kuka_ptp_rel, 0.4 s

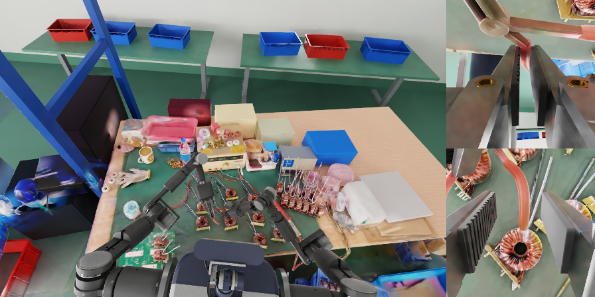R joints -56 89 52 -102 31 95 -17, 455 25 156, 28 45 -85, 91 -39 9, 35. L joints -138 -101 125 -54 -60 113 -71, 432 93 138, -57 -33 -76, 42 -90 8, 8. Camera -114 9 1329, 66 4 -75, 9 -100 3

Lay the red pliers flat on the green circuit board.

R: PTP_REL {A1 2.99, A2 -1.66, A3 0.93, A4 -7.75, A5 1.59, A6 10.91, A7 13.46}
R: GRIP(74.3)
L: PTP_REL {A1 -1.93, A2 4.43, A3 2.31, A4 0.77, A5 -3.89, A6 3.77, A7 5.20}
L: GRIP(0.0)
